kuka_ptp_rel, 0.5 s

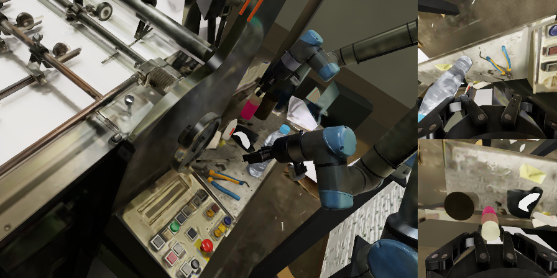R joints 84 -59 113 -156 -88 -12, 611 -227 140, 21 3 -98, -12 99 1, 44. L joints 60 -60 150 -217 -92 -11, 452 201 156, 51 -31 -81, 35 93 -14, 82. Camera 411 999 714, 19 -78 -60, -78 -49 39

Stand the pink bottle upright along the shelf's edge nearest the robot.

R: PTP_REL {A1 0.28, A2 -6.12, A3 0.52, A4 5.56, A5 -0.06, A6 0.27}
R: GRIP(4.0)
L: PTP_REL {A1 -3.61, A2 -2.95, A3 -8.24, A4 29.68, A5 12.29, A6 -29.19}
L: GRIP(81.6)
